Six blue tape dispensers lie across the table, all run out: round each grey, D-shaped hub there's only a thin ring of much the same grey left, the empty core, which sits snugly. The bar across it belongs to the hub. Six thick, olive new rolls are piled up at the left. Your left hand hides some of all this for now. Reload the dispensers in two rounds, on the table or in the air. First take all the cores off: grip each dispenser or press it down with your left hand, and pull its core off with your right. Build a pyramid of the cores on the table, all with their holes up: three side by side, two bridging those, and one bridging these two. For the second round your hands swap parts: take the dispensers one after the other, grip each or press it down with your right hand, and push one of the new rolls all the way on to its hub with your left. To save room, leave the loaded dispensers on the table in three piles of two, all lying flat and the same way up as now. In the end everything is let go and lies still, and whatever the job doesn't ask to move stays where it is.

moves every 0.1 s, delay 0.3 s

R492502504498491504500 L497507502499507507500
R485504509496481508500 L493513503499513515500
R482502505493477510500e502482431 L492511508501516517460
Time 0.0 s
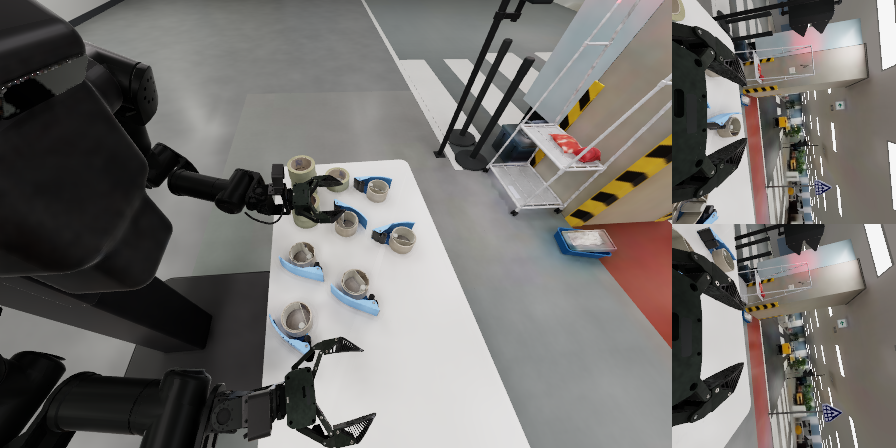C554 R523631259598504517516515402095e373619250 L515631370600499506506510401095e366620389

R483502505492475510500e511478428 L493508506501517517460e505485544
R483503506489473509500 L493508508503517518460e514485545
R485503505490475508500 L494506506504517517467
R486502504489475507500 L495506507506517516484
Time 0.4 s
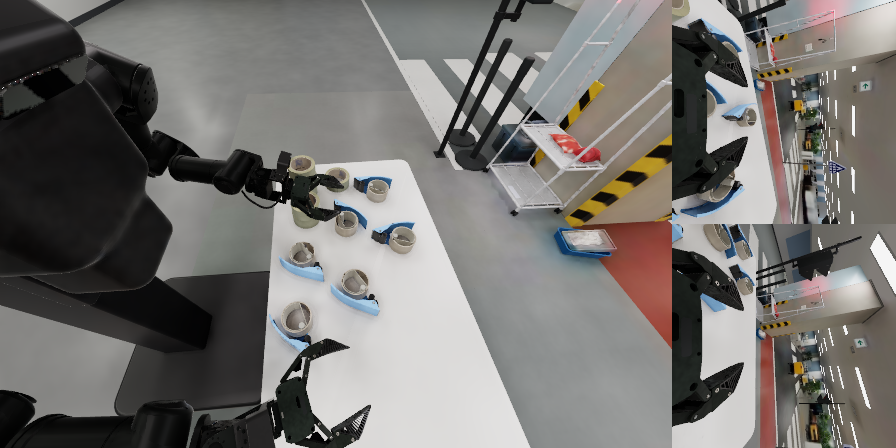C554 R517633263589517542540515409095e374615235 L512638370597521487485508401084e366616399

R486503504488475507500 L496507508507517517492
R486502504488475506500 L496507508508518516500
R486503506488475506500 L497508508509518515500
R485504506487475505500 L495512508510518516500
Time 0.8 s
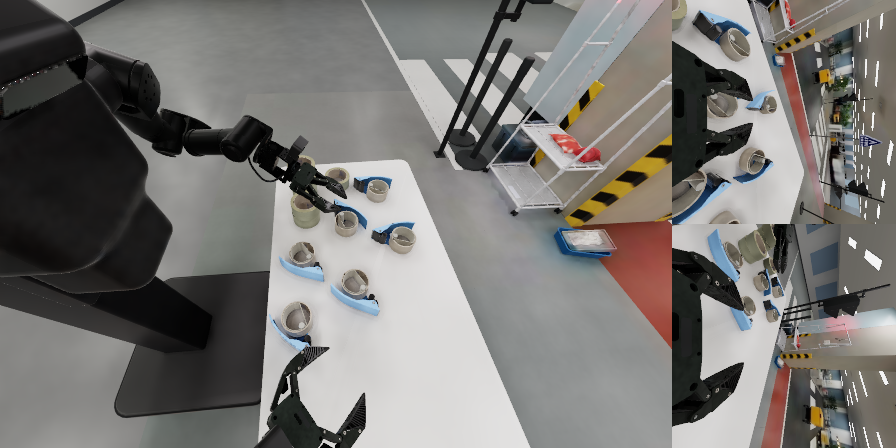C554 R509635266565534568569510429095e383606214 L508643372581547465458505409045e375610416

R485504506486475503500 L495511507511518515500
R485504506486475502500 L495511507513518514500
R485504506487475501500 L495513507514518514500
R486504505487475500500 L495513507515518513500
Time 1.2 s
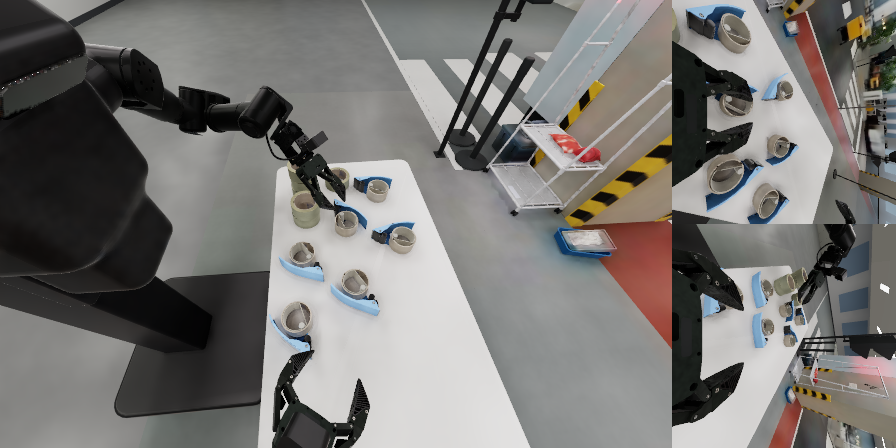C554 R502637269534551579590507456095e397596201 L505647374557568454435503424043e392600430

R486505506486476499500 L495513507516519512500
R486504506487476498500 L494513506514516509500
R485503507488475497500 L494514507512513507500
R486503508490480497500 L495510504506507504500
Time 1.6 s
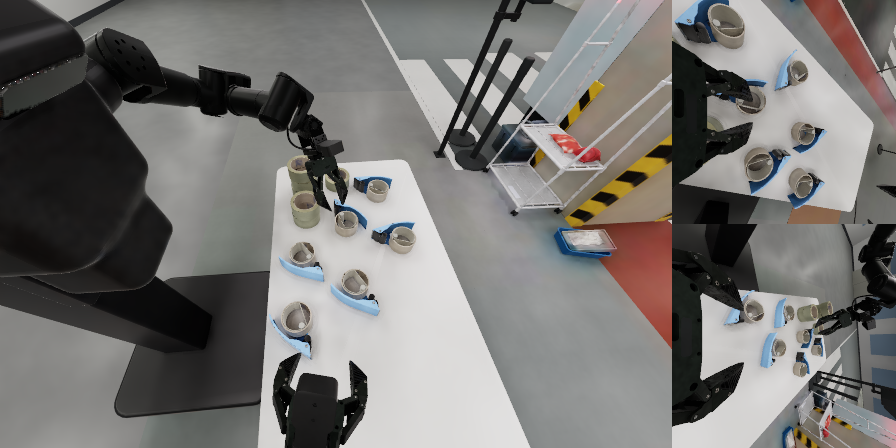C554 R495639272505566575599503490095e411588196 L502653376529586458417501445043e410589435

R486502510493486497500 L499503501
R490501507497492498500
R496500503499497499500
hold
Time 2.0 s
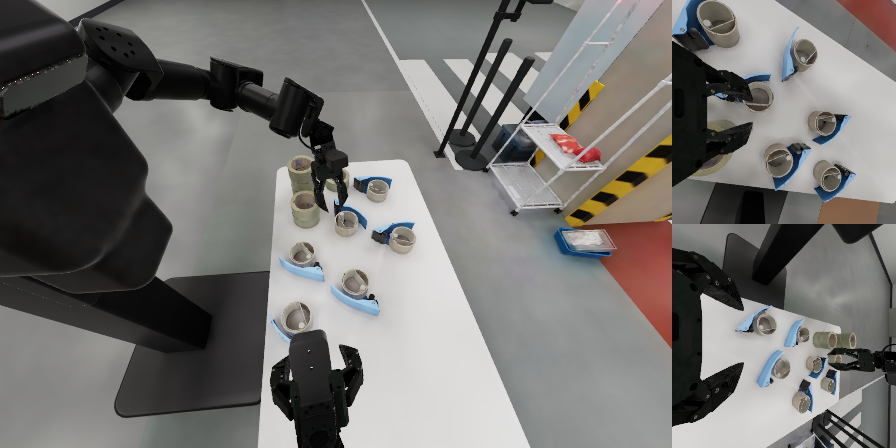C554 R489641274487577562598501520095e420586198 L500657378516593466409501458043e419584434

hold
hold
hold
L506510498500501501500
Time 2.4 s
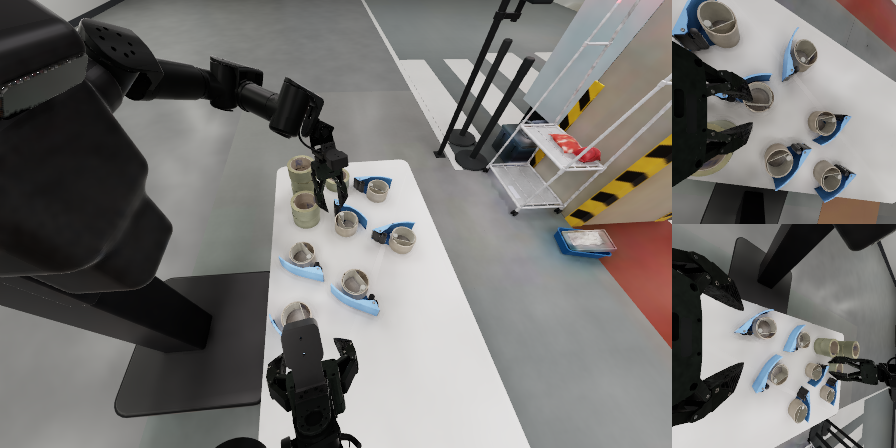C554 R487641275485579560597500525095e421586198 L500657378516593466409501458043e420585434

L513521496
L511530492
L507534489
L503530489
L501523492
L502511497500501500460
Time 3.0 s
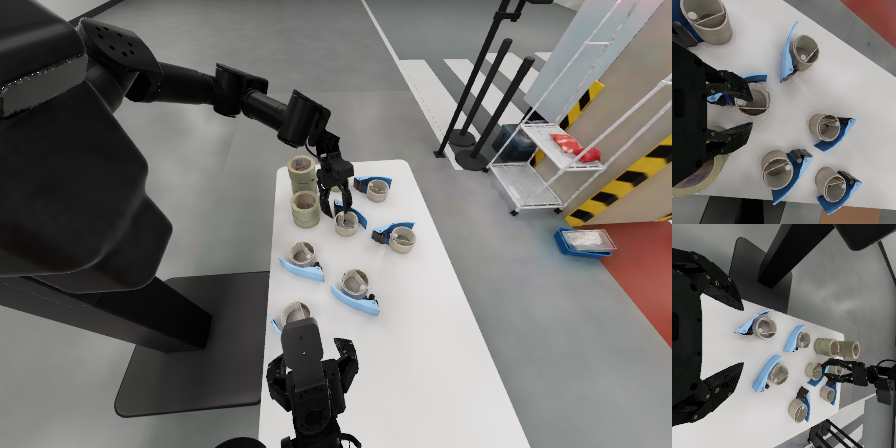C554 R487641275485579560597500525095e421586198 L504665376516593466409500459043e422588431

L500505499500501500460
L500501500500500500466
L499501500501500500480
L499501500501500500480
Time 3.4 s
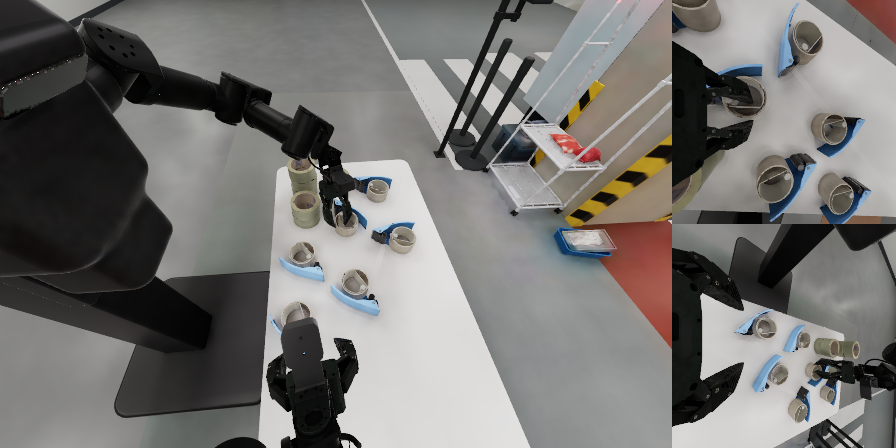C554 R487641275485579560597500525095e421586198 L505672373515593465409500459028e424592427

L500501500500500500480
hold
hold
hold
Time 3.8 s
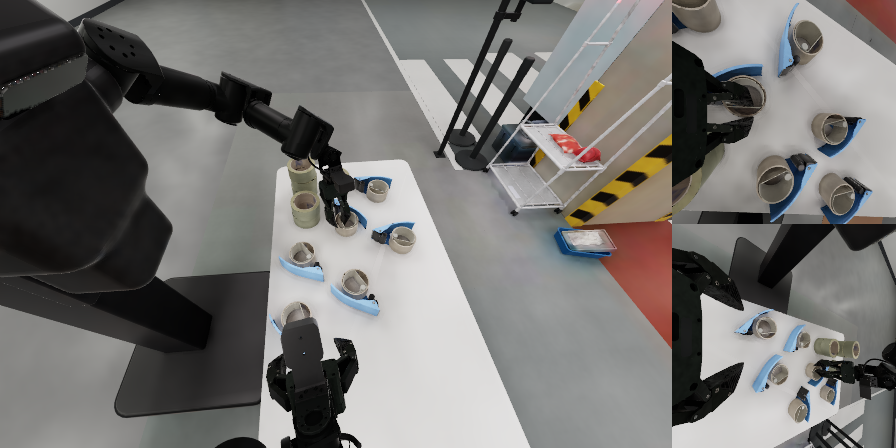C554 R487641275485579560597500525095e421586198 L505672373516593466409500460021e423592427

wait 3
L499496500
L499492500
L494480514500510500490
L491468529500520500490
L494473511501522498490
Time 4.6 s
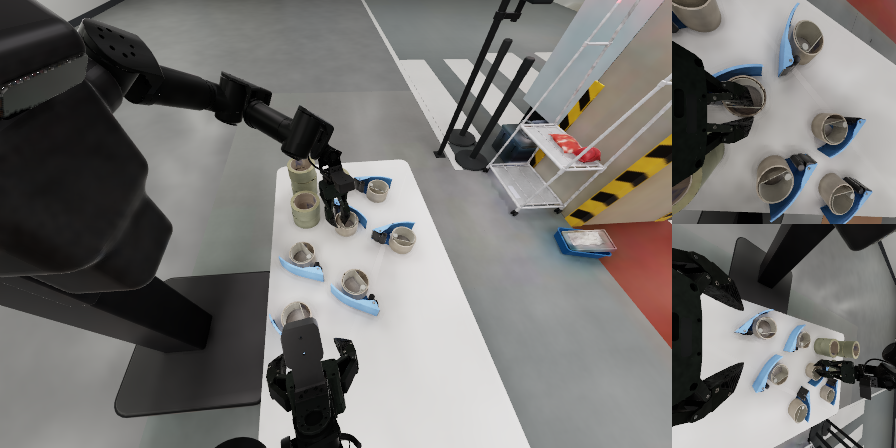C554 R487641275485579560597500525095e421586198 L505672373515593466409500459021e423591428

L494485478501522499490
L493496451500519500490
L499500445500513499490
L500506449500510499490
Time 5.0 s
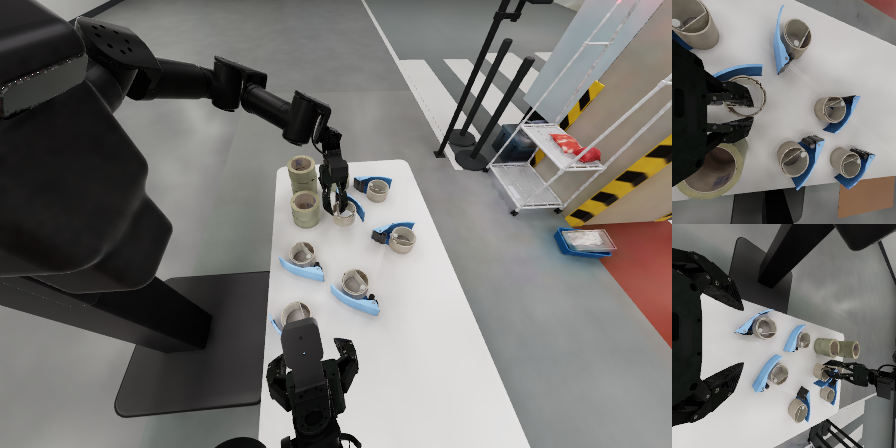C554 R487641275485579560597500525095e421586198 L501663377506593463401500484021e423585432

L501509456500509499490
L501514471500507500490
L501516479500507500490
L502515492500503500490
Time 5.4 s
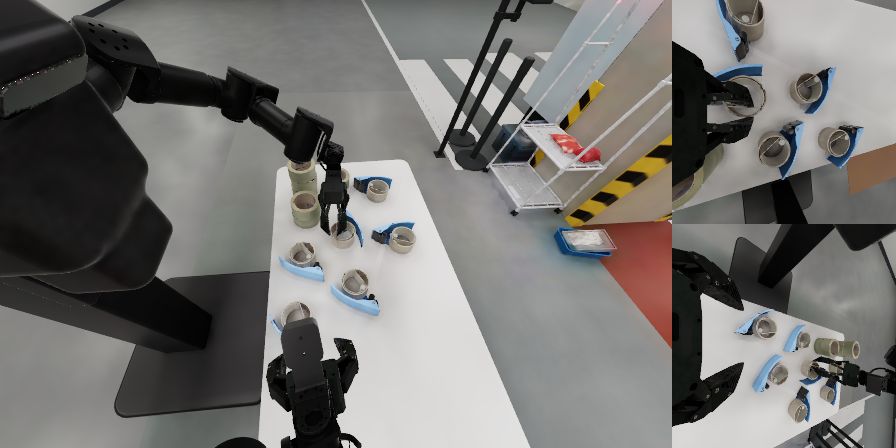C554 R487641275485579560597500525095e421586198 L500665357499593463400500502021e430589425

L502511497
L501506500500500500516
L500501499500501500516
L500500499500501500515
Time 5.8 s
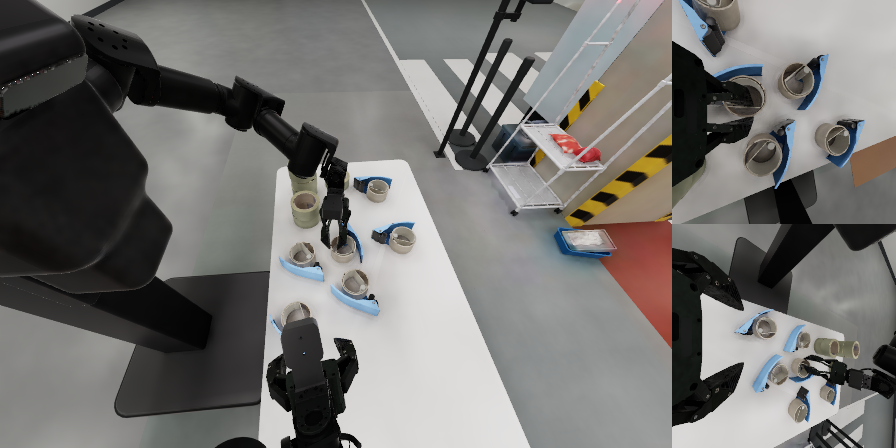C554 R487641275485579560597500525095e421586198 L500671350496593463400500509021e434592419

L501499500500500500507
hold
hold
hold
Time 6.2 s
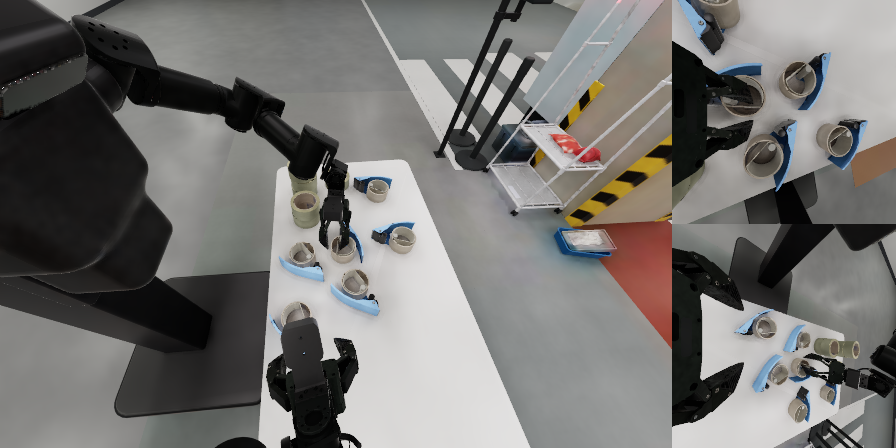C554 R487641275485579560597500525095e421586198 L500673350496593463400500510035e434592419

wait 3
L501486505
L501472511
L487470510498490499482
L470476505495481499482
L453490496493478500485
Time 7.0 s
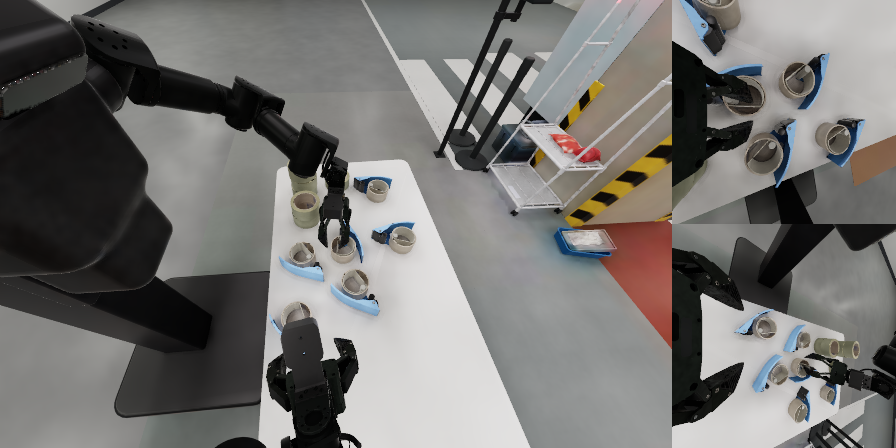C554 R487641275485579560597500525095e421586198 L500669351496593463400499510036e432592421

L451498493493476499494
L448503490493476499500
L448503491493475499500
L449503491493475499500
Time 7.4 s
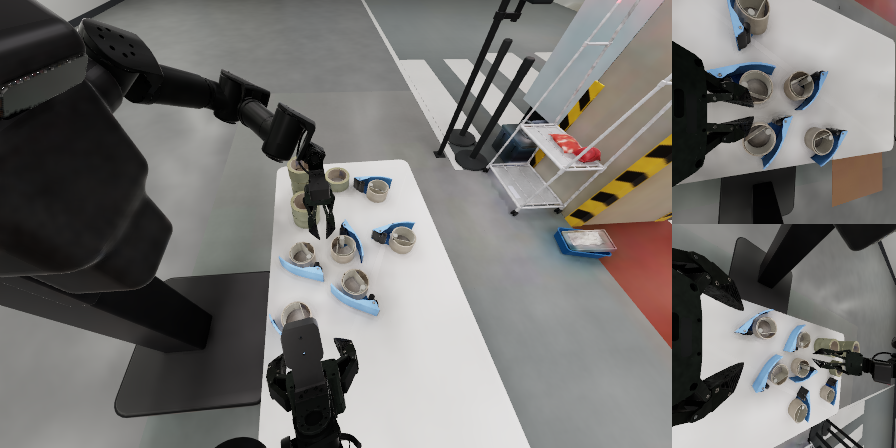C554 R487641275485579560597500525095e421586198 L489661353509590457402501482019e420592428

L449502491493475498500
L453502492494477498500
L455503493495480499500
L466503495497487499500
